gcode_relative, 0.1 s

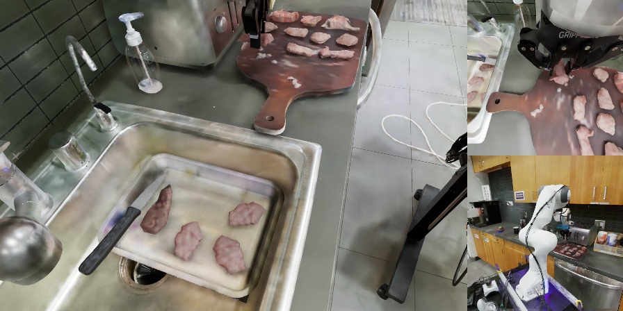R 560 282 84, 0 -1 -100, 27 -96 1, 34. Camera 252 797 422, 39 -49 -78, -83 -56 -7

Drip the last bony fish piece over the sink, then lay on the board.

G91 G1 X3.3 Y-14.4 Z0.1 A0.1 B0.2 C0.5 S0.0
